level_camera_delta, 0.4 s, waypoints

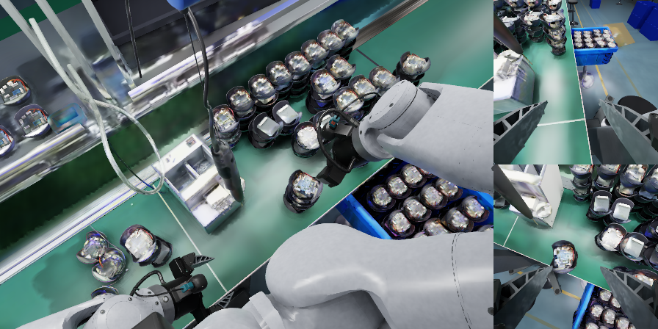R 169 634 279, -26 95 15, 52 1 85, 75. L -67 734 50, 59 71 38, 54 0 -84, 81. Camera 841, -1 92 40, 100 1 0

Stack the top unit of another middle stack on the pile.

R506493507502500499501 L500500500500500500501
